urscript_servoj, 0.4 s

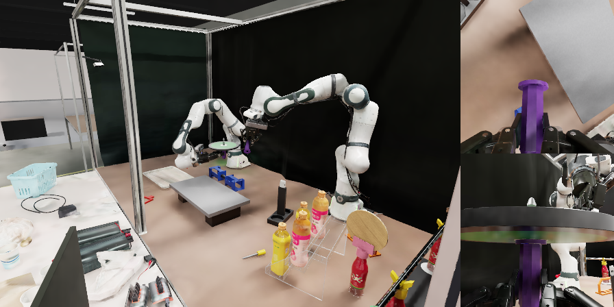R joints -2 38 14 -113 66 67 -148, 347 -182 262, -66 70 27, 72 69 -2, 28. L joints -39 -10 -16 -120 -4 125 -113, 333 62 373, 15 -22 -96, 86 -46 23, 27. Camera 1284 1222 755, -56 -78 -28, -82 58 0
servoj([-0.0264, 0.6619, 0.2467, -1.9714, 1.1473, 1.1630, -2.5871]) # right
rq_move(174) # right
servoj([-0.6740, -0.1812, -0.2751, -2.0966, -0.0637, 2.1815, -1.9683]) # left
rq_move(178) # left

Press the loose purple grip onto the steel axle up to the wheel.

servoj([-0.0284, 0.6875, 0.2471, -1.9490, 1.1203, 1.1531, -2.6018]) # right
rq_move(255) # right
servoj([-0.6792, -0.2213, -0.2000, -2.0669, -0.3422, 2.1899, -1.8470]) # left
rq_move(255) # left
